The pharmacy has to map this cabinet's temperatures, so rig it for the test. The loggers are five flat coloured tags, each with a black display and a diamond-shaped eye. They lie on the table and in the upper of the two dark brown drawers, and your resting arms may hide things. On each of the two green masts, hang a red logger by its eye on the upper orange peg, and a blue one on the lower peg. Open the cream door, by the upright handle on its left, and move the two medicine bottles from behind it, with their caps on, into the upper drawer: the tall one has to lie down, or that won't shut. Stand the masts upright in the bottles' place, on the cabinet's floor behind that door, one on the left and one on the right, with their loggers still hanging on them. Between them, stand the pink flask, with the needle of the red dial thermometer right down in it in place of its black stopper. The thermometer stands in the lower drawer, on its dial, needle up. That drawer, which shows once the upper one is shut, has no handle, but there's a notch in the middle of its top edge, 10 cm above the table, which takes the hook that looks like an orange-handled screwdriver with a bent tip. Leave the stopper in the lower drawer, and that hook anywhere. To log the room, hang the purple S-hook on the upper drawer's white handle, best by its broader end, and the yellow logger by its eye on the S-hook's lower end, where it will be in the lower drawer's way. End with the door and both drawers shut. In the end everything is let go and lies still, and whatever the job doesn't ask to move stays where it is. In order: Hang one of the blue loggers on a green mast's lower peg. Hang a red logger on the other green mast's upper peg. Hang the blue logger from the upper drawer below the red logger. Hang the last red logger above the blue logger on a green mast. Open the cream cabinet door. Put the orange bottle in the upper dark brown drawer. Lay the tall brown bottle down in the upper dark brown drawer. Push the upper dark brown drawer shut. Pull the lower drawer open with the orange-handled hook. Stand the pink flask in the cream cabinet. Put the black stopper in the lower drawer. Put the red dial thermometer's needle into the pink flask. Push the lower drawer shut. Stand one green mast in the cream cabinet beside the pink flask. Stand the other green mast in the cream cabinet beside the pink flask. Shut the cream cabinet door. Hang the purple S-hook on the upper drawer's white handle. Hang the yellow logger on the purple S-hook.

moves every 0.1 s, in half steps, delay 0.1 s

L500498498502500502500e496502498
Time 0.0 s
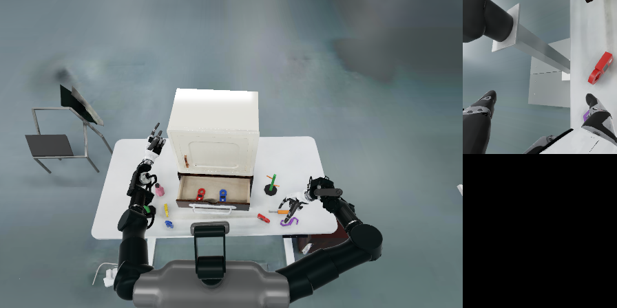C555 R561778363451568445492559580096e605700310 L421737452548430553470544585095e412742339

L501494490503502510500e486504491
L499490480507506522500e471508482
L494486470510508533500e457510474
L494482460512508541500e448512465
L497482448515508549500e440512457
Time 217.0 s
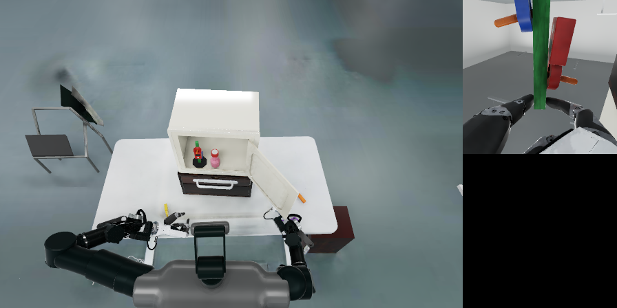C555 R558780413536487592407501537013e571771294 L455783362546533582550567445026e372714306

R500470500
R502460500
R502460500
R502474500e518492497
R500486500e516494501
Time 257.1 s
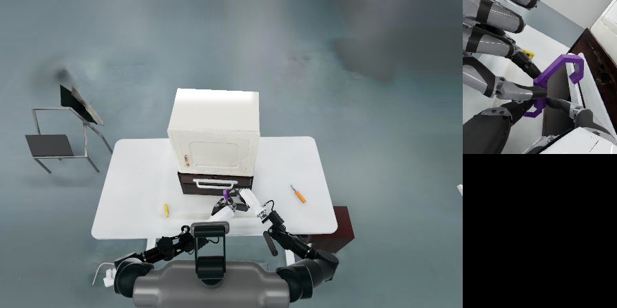C555 R500780383407533514496452588013e589756306 L500776381512521597597476493029e407768306

hold
hold
hold
L500500500500500500469
L500500500500500500469
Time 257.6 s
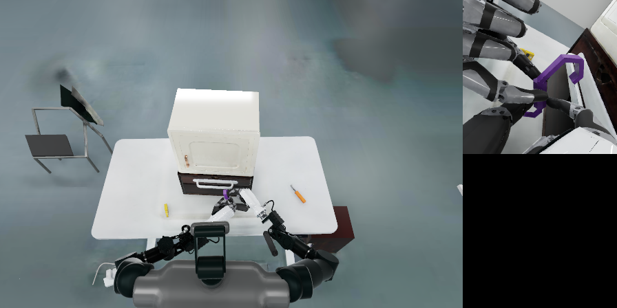C555 R500780383407533514496452588013e589756306 L500776381512521597597476493021e408768306

L500500500500500500491
L500500500500500500491
L500500500500500500491
hold
R502500500500500500522
R502500500500500500522
R500500500500500500512
R500500500500500500505
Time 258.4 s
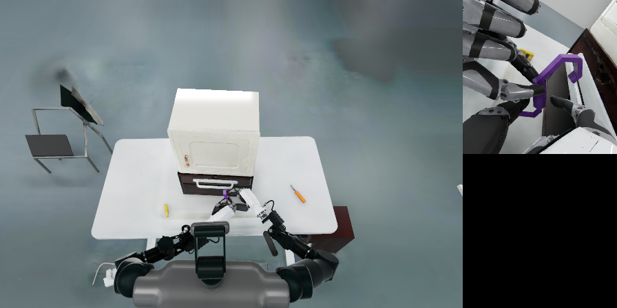C555 R500780383407533514496452588024e589756305 L500776381512521597597476493014e408768306

hold
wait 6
R510498503500502502500e502500494
R540492508500510508500e507504474
R577490512499518512500e513508451
R612492510499526516500e516508431
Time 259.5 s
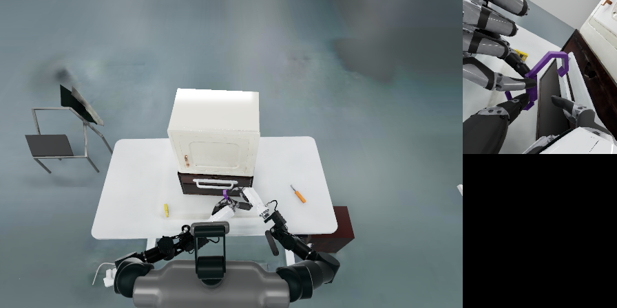C555 R506777385406529519503451587025e590756302 L500776381512521597597476493014e408768306

R634494501499530516500e518504421
R643496492499530512500e517498417
R633498483502528506500e514492423
R607500478502522504500e511490439
R567502482500512502500e506492460
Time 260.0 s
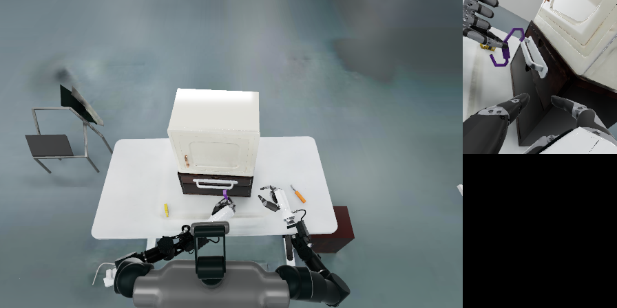C555 R540772386412517544531450581025e593757285 L500776381512521597597476493014e408768306

R527504489e503496482
R504504494
hold
hold
hold
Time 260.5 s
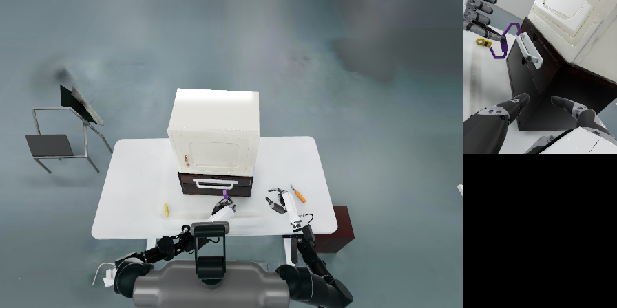C555 R546773384413516547534450580025e594756281 L500776381512521597597476493014e407767307

L469516516515498517491e479486513
L411536545543494548491e446460531
L393540552549494555491e440452533
L438520531526496530491e467472518
L484504507506498508491
hold
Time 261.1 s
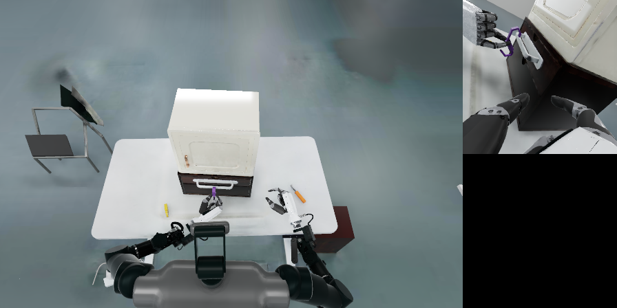C555 R546773384413516547534450580025e594756281 L485781389506498600600505494014e399761311

hold
hold
hold
L502504506502500498491
L501506512506498496491
L503510526506498498491
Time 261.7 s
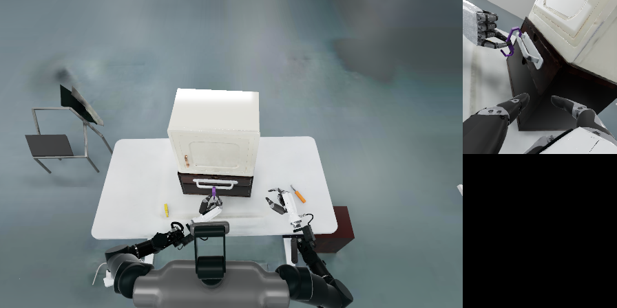C555 R546773384413516547534450580025e594756280 L485782390505497600600505495014e400761312

L504512538
L504514536
L505518524
L503516512
L502512506e515512491
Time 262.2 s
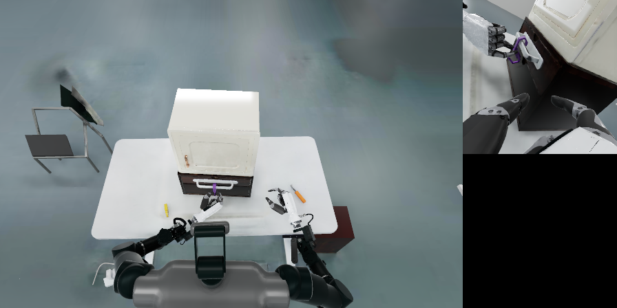C555 R546773384413516547534450580025e594756280 L485786396505495600600505496014e405763314

L502506502500500498525e511510491
L500506500498498498525
L500502500500500500516
hold
hold
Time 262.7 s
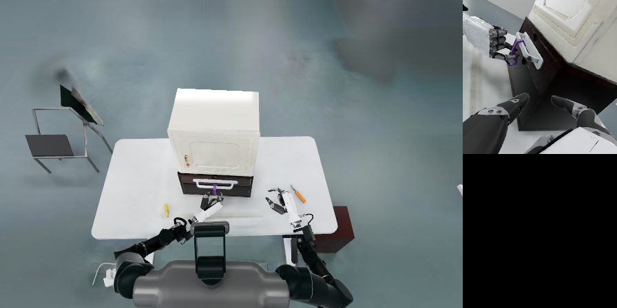C555 R546773384413516547534450580025e594756280 L485786397505494600600504496028e406764313

hold
hold
L500492494
L501482488
L499468478
L498458472
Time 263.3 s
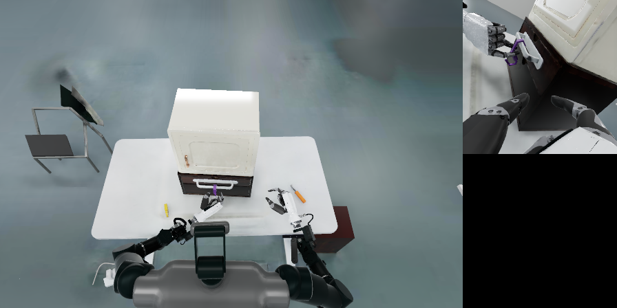C555 R546773384413516547534450580025e594756280 L486784395505494600600504495028e405763313

L495464476
L495474484
L496486492
L498494498
hold
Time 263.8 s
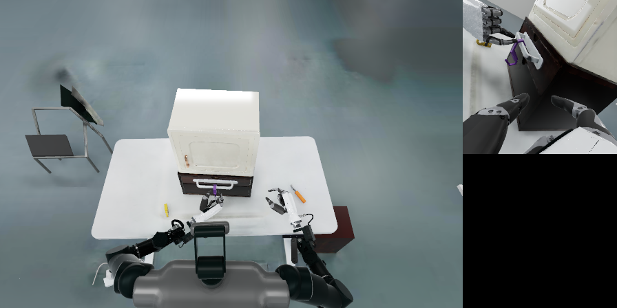C555 R546773384413516547534450580025e594756280 L485777391505494600600504495028e400762311

hold
L498498500496498498500e500502494
L500490496488502491500e497506482
L503476486479508487500e494510468
L501458476475512485500e490512455
L496440466479516485500e489512447
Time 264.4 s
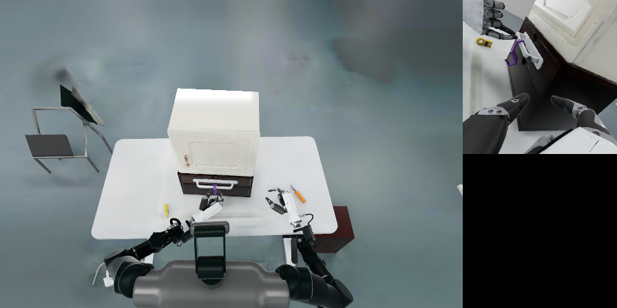C555 R546773384413516547534450580025e594756280 L486774389509505599600497491028e399763306

L490428457487518487500e489510443
L485426451494520492500e489508443
L481432449502518498500e491504447
L480446455506514502500e492502458
L488468471504508504500e495500474
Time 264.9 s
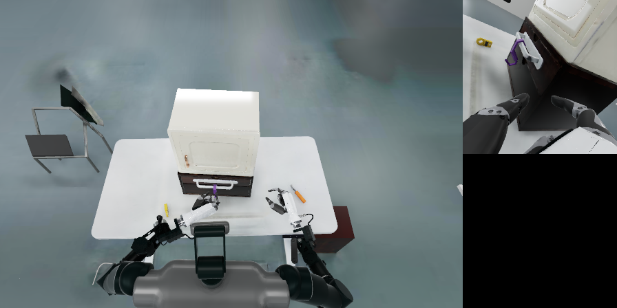C555 R546773384413516547534450580025e594756280 L484757378526511596596490475028e397765294

L495488490e499500490
L498496496
hold
hold
hold
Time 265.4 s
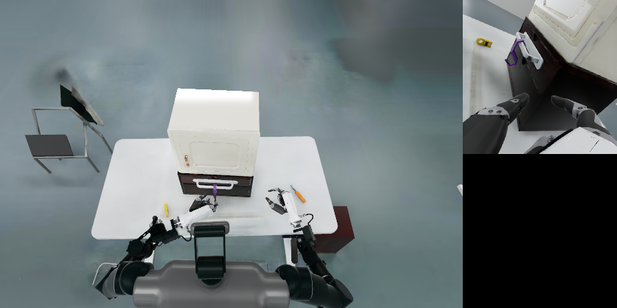C555 R546773384413516547534450580025e594756280 L482754375528510595596492473028e397765291

hold
L477524517494494502500e500500494
L417586553471476510500e499500480
L339658579445454517500e498500464
L282698562431442516500e499498454
L265700519427442510500e499498450
L297666479438450505500e500496456
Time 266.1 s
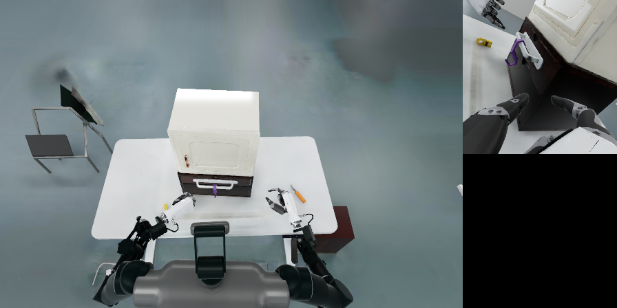C555 R546773384413516547534450580026e594756281 L447786388495549587600497507028e396765284

L368604469460468500500e500496472
L445544483482488499500e501498488
L488510495
hold
hold
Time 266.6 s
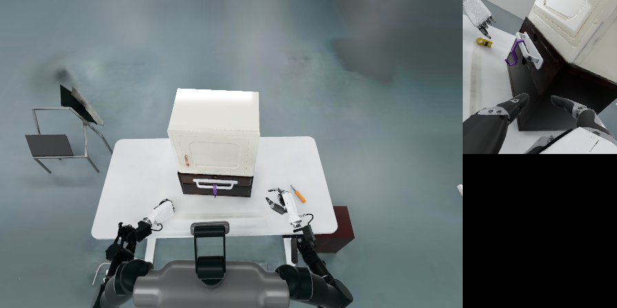C555 R546773384413516547534450580026e594756281 L424805384480568570597502526028e396764279

hold
L500508506
L497518510
L495532516
L495544518
L497538516
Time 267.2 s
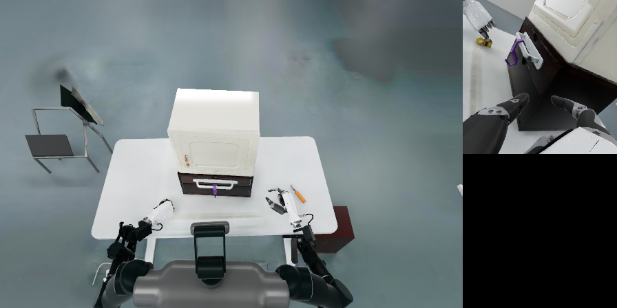C555 R546773384413516547534450580026e594756281 L423809386480568570597502526028e397765281

L499526512
L500512508502498500469
L502504502500498500469
L502502500500500498491
L502502500500502500491
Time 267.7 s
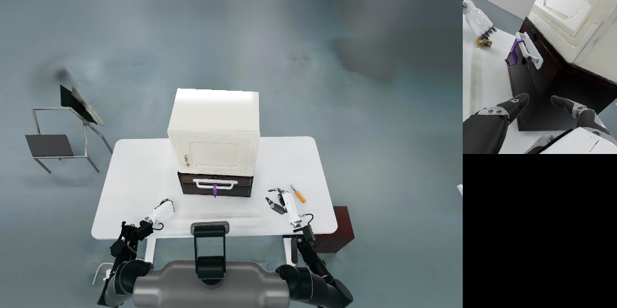C555 R546773384413516547534450580026e594756280 L422814388479568570596502527013e399767283

L500502500500500500491
L500492500
L500482500
L498466500
L498456500
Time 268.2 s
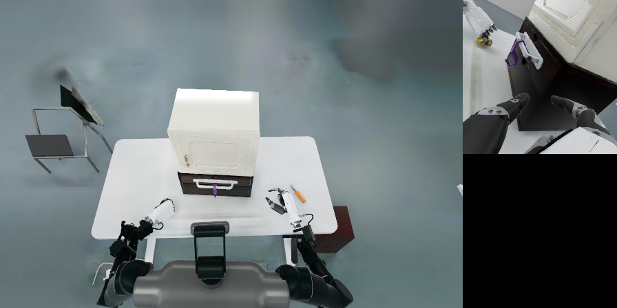C555 R546773384413516547534450580026e594756280 L423811388480568570596501526013e398766283

L498460500e478484499
L498470500e478486501
L498488498
hold
hold
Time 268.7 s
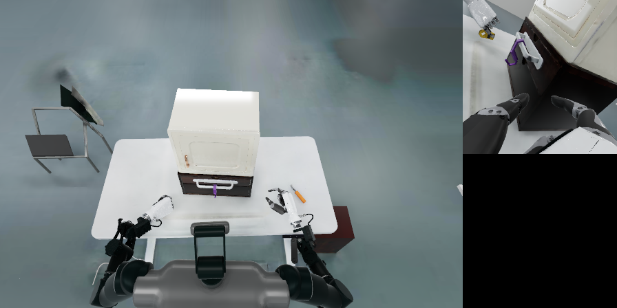C555 R546773384413516547534450580026e594756280 L423804388480568571596502527013e395764283

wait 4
L502500502500502502491e498500504
L512502509504504506491e498500508
L523500515509508513491e497500514
L537500520515512519491e497498520
L549496525521518523491e497498526
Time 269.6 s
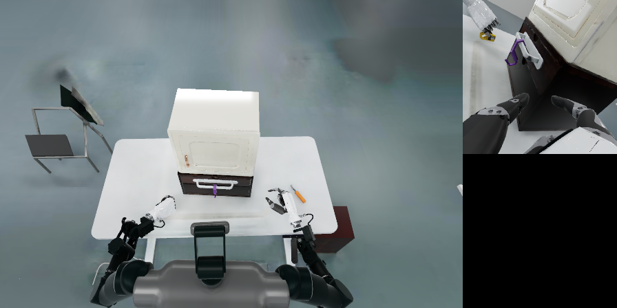C555 R546773384413516547534450580026e594756280 L426804389478563574597508522013e394764285

L563490524525524525491e496498530
L575486522529528526491e496496534
L587480515533532526491e496494536
L596476505537538524491e496494536
L603474492537542522491e496492534
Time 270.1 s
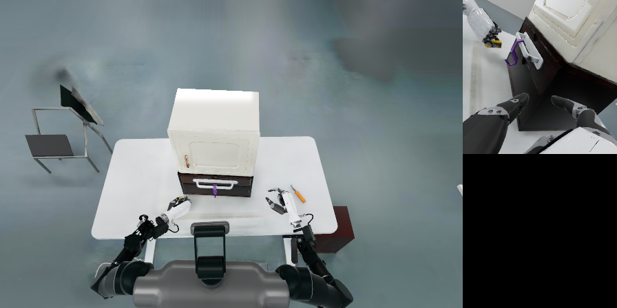C555 R546773384413516547534450580026e594756280 L445801394487536592596528503013e393763292

L601478478535542520491e496492532
L598480467533542516491e498492530
L588486461529540514491e498492528
L572490462524534509491e499492524
L552494469518526507491e499494518
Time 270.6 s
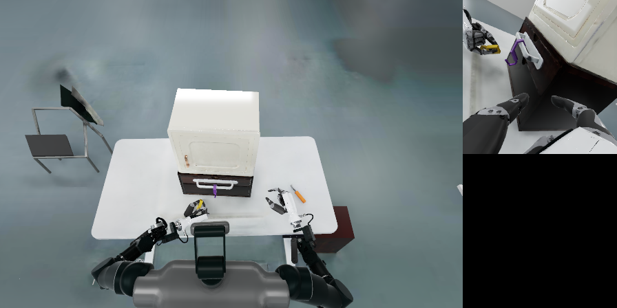C555 R546773384413516547534450580026e594756280 L470796386520507598587545479013e393761299

L527498481510516505491e499496510
L508500494504506502491e500498504
hold
hold
hold
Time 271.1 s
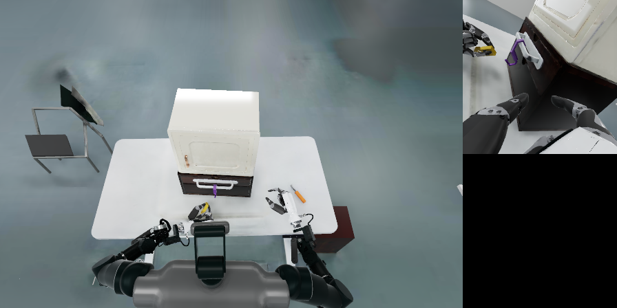C555 R546773384413516547534450580026e594756280 L476796382529502596583549474013e392760301

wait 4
L502498500e500500502
L510498499506506506491e500498508
L518496497513512513491e501496516
L526492497519516517491e501492522
L530492496525520521491e502490530
L534492494531526526491e502486536
L538492494536528530491e504484540
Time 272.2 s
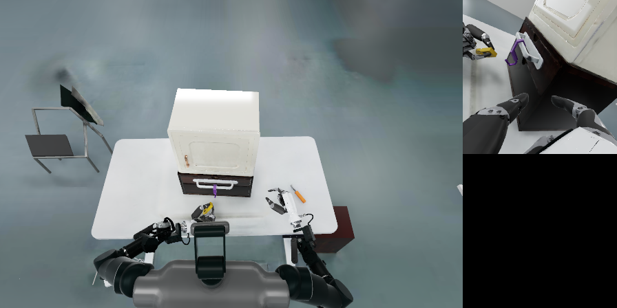C555 R546773384413516547534450580026e594756280 L482794381543492590571565472013e393758307

L540490494540532534491e506480544
L538492492544534536491e505476548
L536494492550536537491e505472550
L531496492552538539491e507468548
L527498491554540541491e507464548
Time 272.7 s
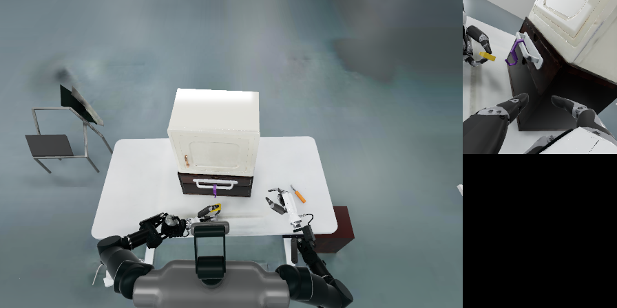C555 R546773384413516547534450580026e594756280 L492793378573479565537592488013e394752318

L520500493556542541491e509460549
L514502495556542539491e509458547
L508504500556540539491e510458543
L502506502554540539491e510456539
L496506506552538537491e510456537
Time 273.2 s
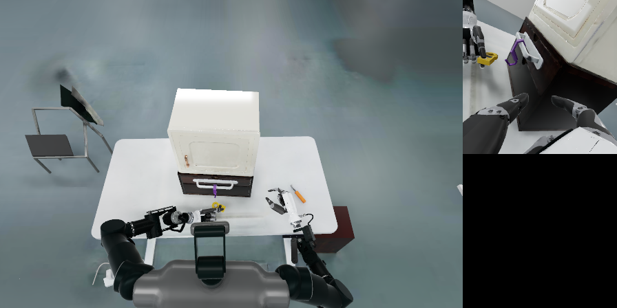C555 R546773384413516547534450580026e594756280 L496795375597489522504595530013e396742329

L490506507550536535491e510456533
L487506511546534533491e510458529
L483506515540532530491e511460525
L483504515536528528491e509464521
L483502515531524524491e507470514
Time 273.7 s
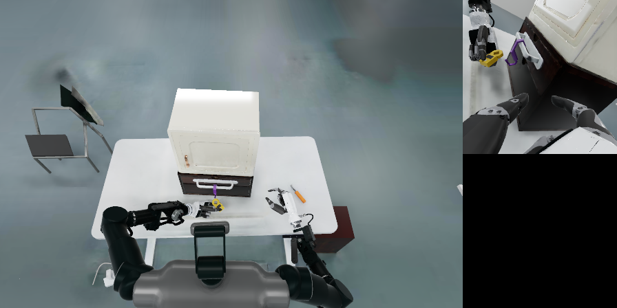C555 R546773384413516547534450580026e594756280 L493798377598517490494574567013e399732337

L485500513523518519491e505476510
L487500511517512513491e504482508
L494500506512508509491e502488504
L498500502504504504491e502496502
hold
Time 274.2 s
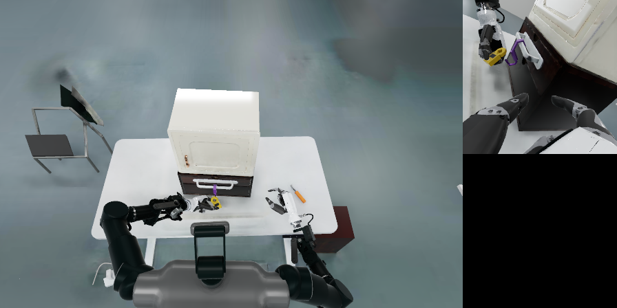C555 R546773384413516547534450580026e594756280 L490798379593533482494560579013e400727339

hold
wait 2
L502500504
L500504506
L502508508
L501512510500502498491
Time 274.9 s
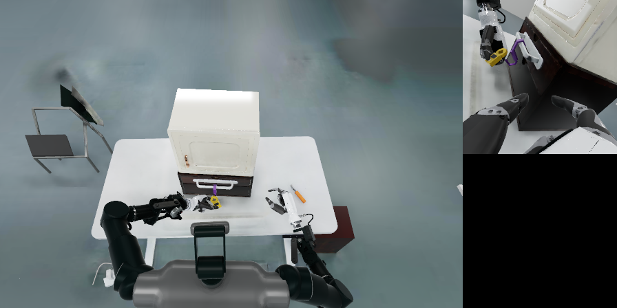C555 R546773384413516547534450580026e594756280 L490799381593533482494560580013e400727339

L501514512
L501514512
L503514512
L503514510
L503512510
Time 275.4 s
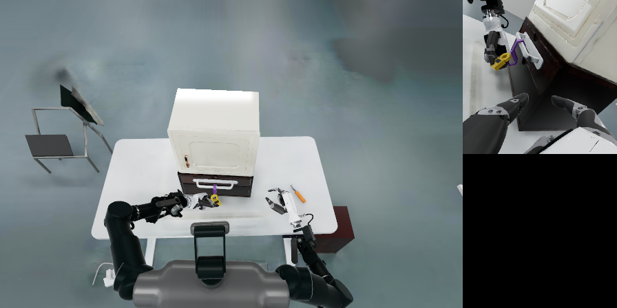C555 R546773384413516547534450580026e594756280 L490801384593532481495560580013e403729340

L504512508
L504510506
L504510506
L504510506
L502506502
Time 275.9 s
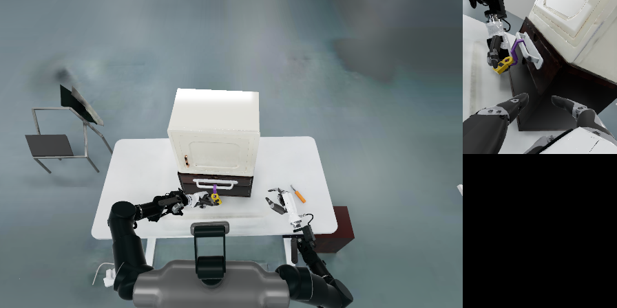C555 R546773384413516547534450580026e594756280 L490804387593532481495560580013e405731341

L502504500
L502506502
L502506500
L502504498
L502502496
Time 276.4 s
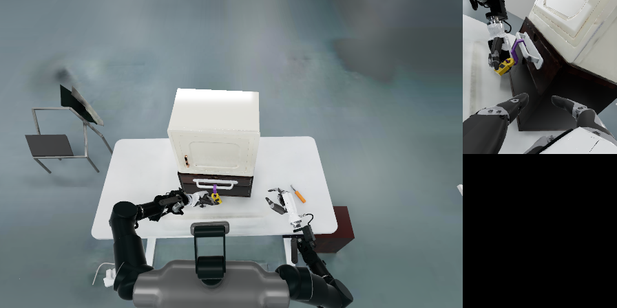C555 R546773384413516547534450580026e594756280 L490804388593532481495560580013e406731341

L502502496
L502502496
L502502496
L502502496
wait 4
L500500500500500500540
L500500500500500500540
